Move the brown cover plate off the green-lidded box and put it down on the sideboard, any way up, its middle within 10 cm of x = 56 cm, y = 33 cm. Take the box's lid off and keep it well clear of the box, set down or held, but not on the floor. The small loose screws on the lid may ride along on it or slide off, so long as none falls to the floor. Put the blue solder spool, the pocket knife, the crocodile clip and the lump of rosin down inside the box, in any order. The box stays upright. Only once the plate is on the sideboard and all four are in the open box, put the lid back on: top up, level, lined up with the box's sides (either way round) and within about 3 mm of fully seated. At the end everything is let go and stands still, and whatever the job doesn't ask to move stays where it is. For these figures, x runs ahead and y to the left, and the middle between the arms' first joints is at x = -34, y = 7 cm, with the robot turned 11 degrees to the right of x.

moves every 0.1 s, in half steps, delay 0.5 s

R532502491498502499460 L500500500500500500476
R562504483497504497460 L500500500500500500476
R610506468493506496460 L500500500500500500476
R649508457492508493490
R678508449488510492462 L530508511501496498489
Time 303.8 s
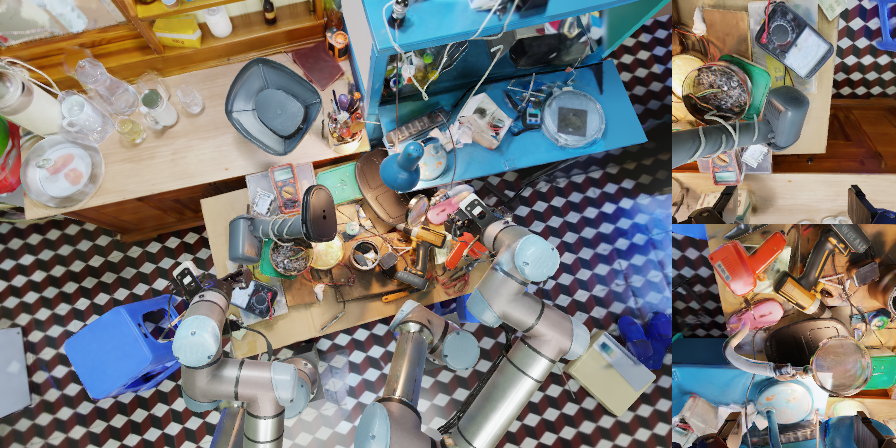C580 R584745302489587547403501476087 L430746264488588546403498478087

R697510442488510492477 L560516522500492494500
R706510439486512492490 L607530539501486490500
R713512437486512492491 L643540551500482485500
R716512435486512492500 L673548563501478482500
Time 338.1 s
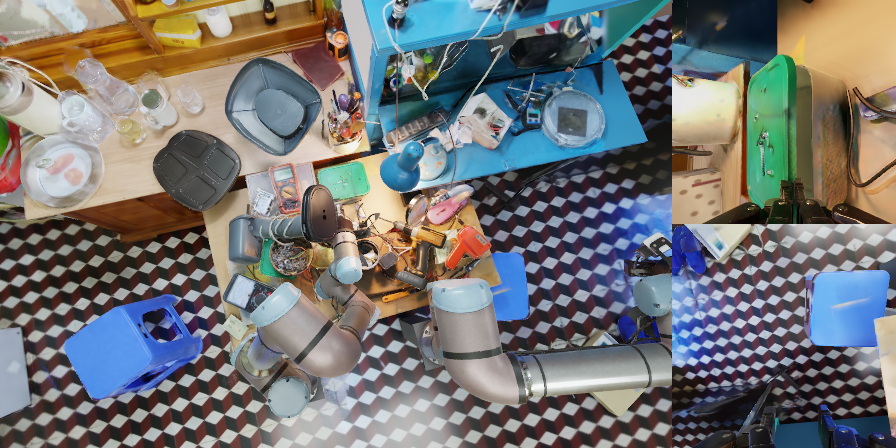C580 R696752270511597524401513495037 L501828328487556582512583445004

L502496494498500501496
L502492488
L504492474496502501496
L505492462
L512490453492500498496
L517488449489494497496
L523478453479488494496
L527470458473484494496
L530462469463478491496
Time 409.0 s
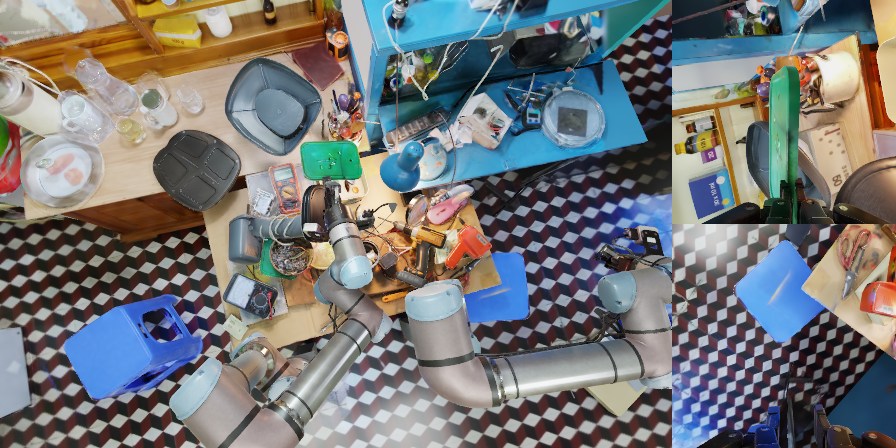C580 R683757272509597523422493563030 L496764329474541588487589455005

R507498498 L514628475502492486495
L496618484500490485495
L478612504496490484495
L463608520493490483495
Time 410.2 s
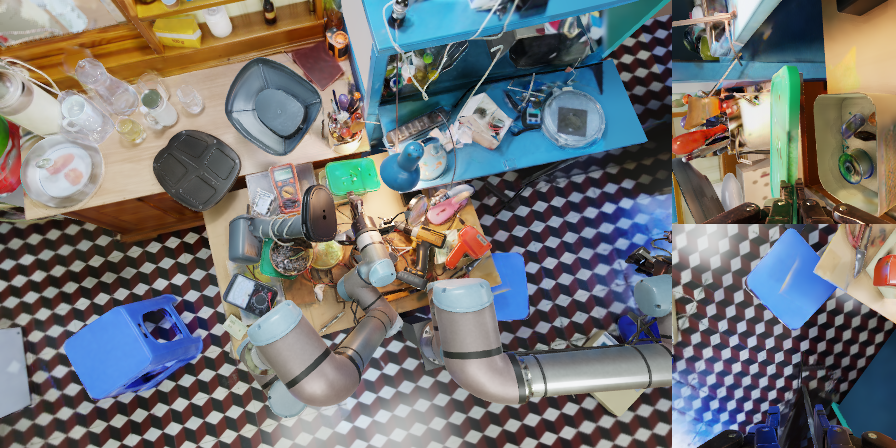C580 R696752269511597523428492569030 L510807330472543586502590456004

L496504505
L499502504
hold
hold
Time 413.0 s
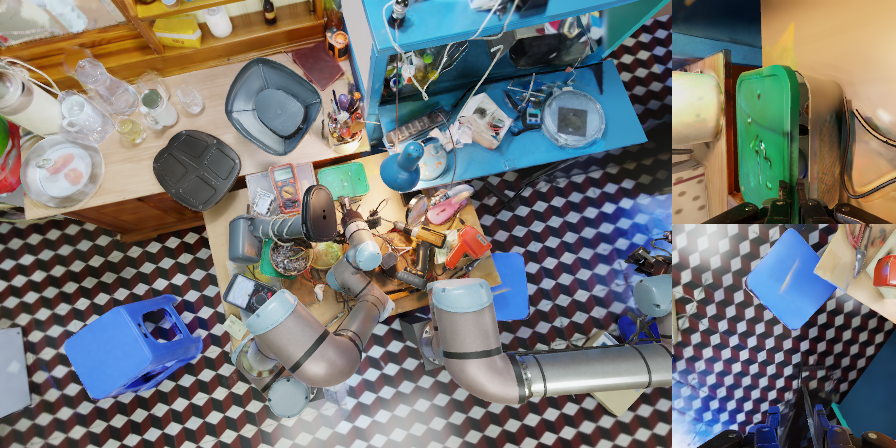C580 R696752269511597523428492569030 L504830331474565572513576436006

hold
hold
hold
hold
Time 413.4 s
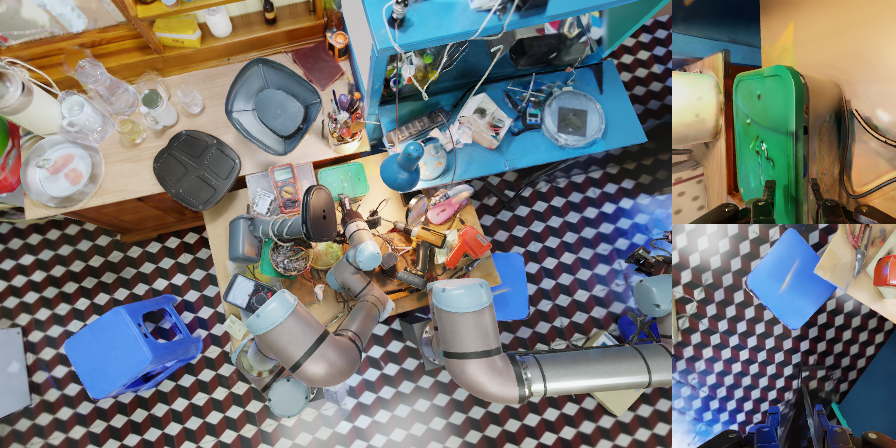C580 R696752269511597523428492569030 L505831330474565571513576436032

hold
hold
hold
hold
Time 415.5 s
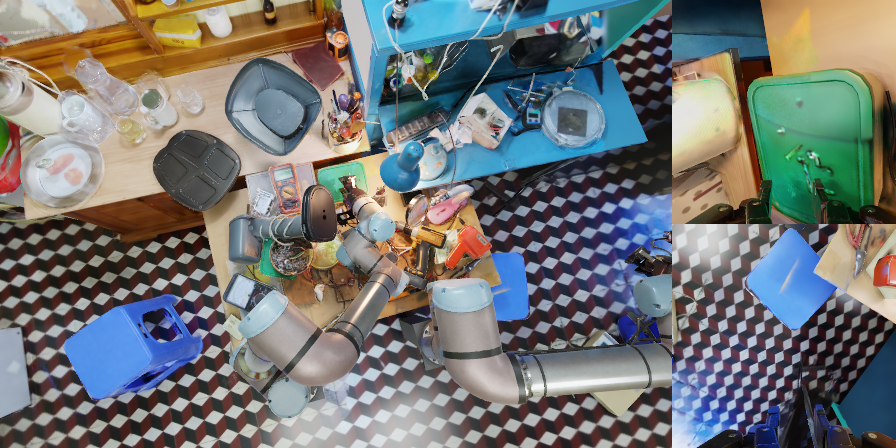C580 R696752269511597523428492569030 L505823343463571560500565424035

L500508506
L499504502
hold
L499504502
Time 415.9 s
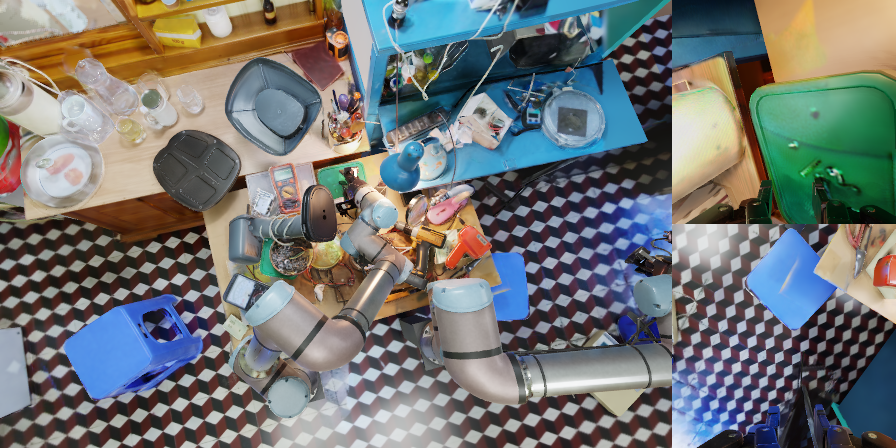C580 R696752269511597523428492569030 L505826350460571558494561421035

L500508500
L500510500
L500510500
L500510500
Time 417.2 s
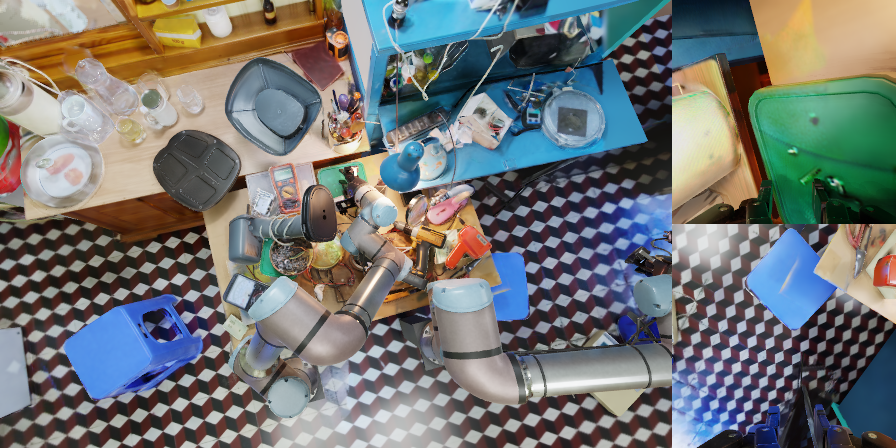C580 R696752269511597523428492569030 L505829351460571558494561421035

L499508498
L499508498
L499508496
L499508496
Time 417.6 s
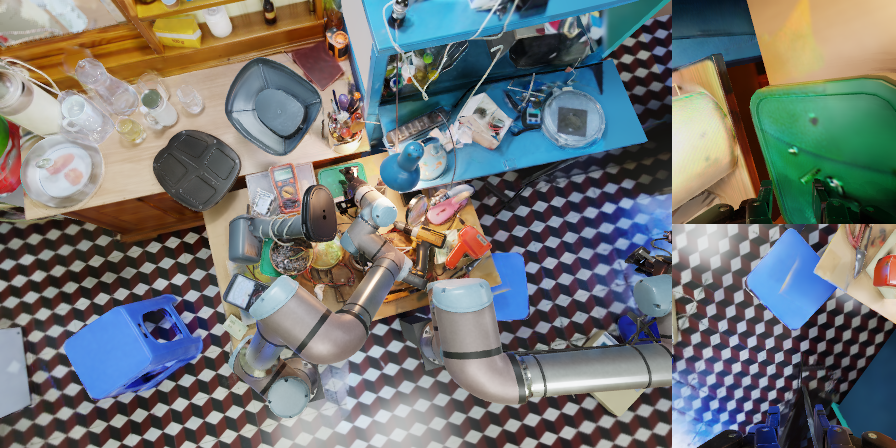C580 R696752269511597523428492569030 L505830351460571558494561421035

L499508496
L499508496
L499508496
L499508496
L499508496
L499508496
L499508496
L499508496
L499508496
L499508496
L499508496
L503492489499500502524
L508478481499500502524
L519454464499500502524
L532432449499500502525
L541416439500500500512
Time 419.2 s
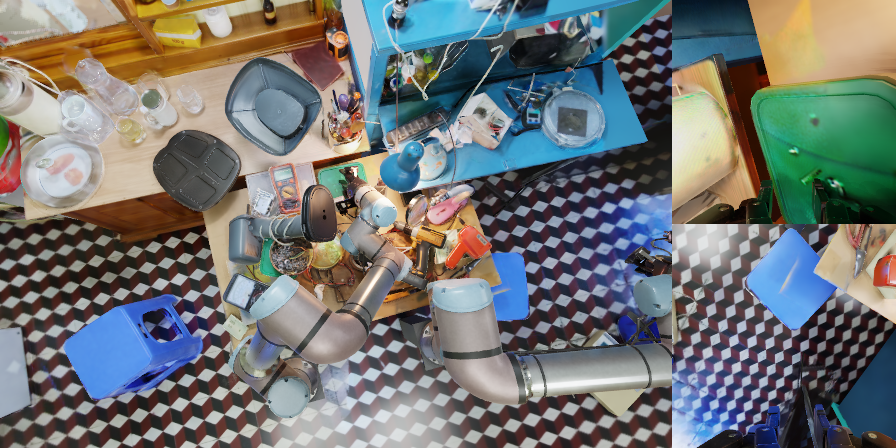C580 R696752269511597523428492569030 L505830351460571558494561421035

L545410434
L542416435
L539424441
L528444456
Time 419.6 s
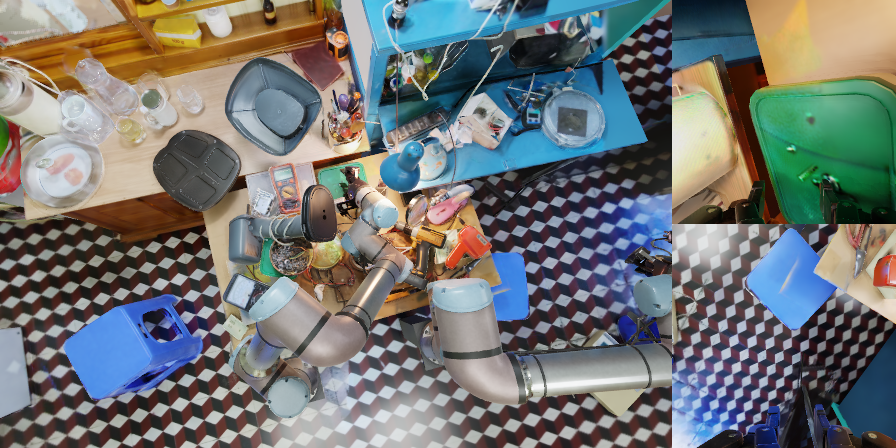C580 R696752269511597523428492569030 L506828349460571558493561421054

L517464472
L510478482
L505488491
L502494494
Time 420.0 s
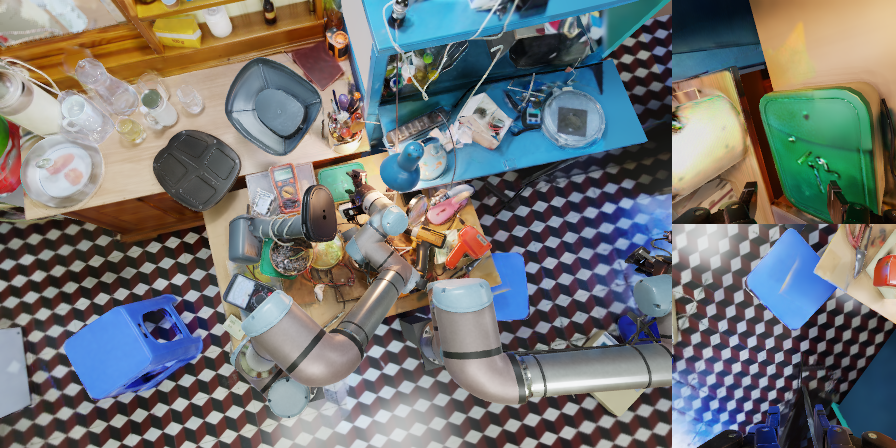C580 R696752269511597523428492569030 L511818342460571558493561421059

L501496496
hold
hold
hold
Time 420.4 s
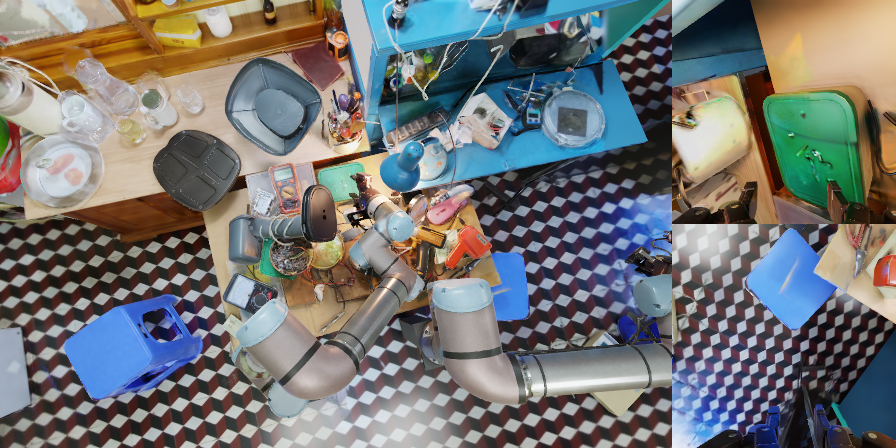C580 R696752269511597523428492569030 L514813338460571558493561421059

hold
hold
hold
hold
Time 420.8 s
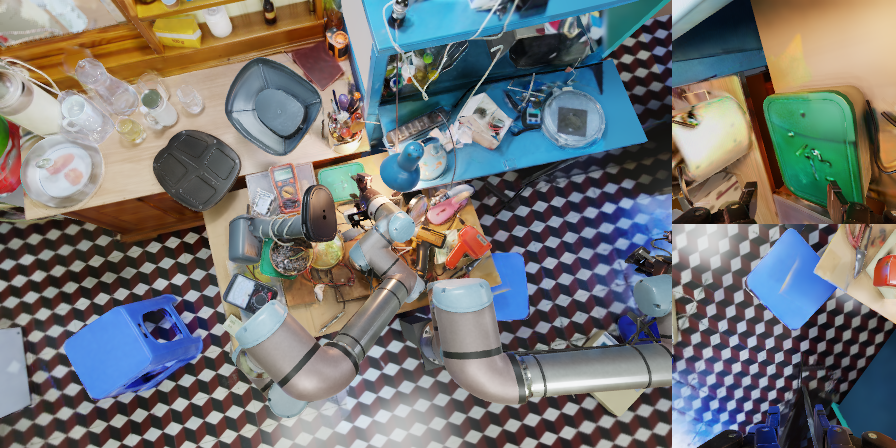C580 R696752269511597523428492569030 L514812338460571558493561421059

hold
hold
hold
hold
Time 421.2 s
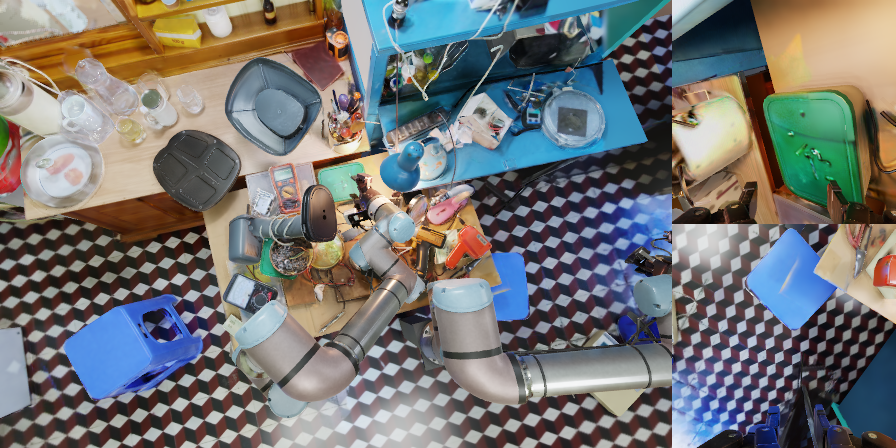C580 R696752269511597523428492569030 L514812338460571558493561421059

hold
hold
hold
hold
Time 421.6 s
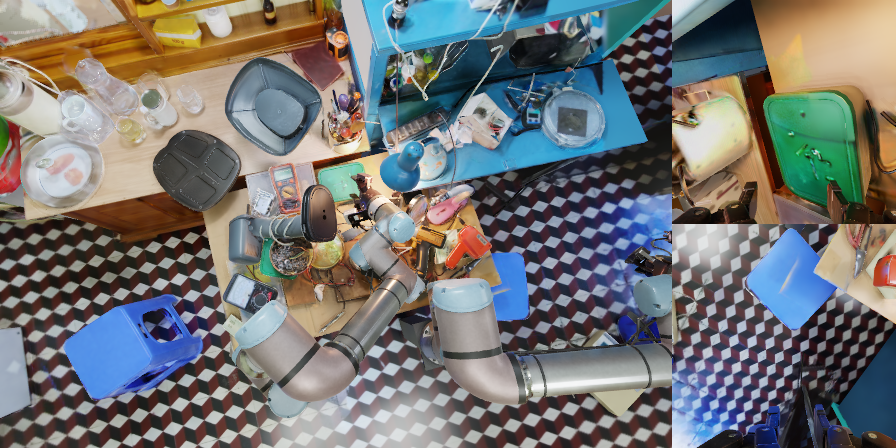C580 R696752269511597523428492569030 L514812338460571558493561421059

done
